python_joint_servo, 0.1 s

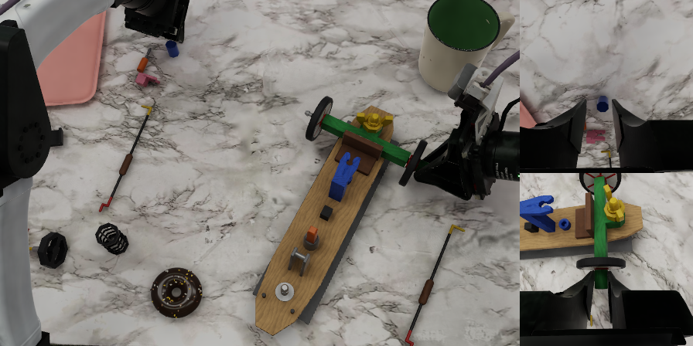R joints 2 88 36 -3 -52 -39, 300 -179 66, 34 80 -49, 87 -46 -14, 18. L joints -12 135 110 -33 3 6, 547 201 45, 52 -15 -84, -29 -96 -1, 35. Camera 1 -1 697, 41 6 -91, 4 -100 -5
right.servo_j([0.042, 1.535, 0.637, -0.051, -0.916, -0.679])
right.gripper.move(0.018)
left.servo_j([-0.207, 2.359, 1.928, -0.568, 0.057, 0.110])
left.gripper.move(0.035)

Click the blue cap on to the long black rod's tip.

right.gripper.move(0.005)
left.servo_j([-0.211, 2.374, 1.892, -0.545, 0.057, 0.097])
left.gripper.move(0.034)
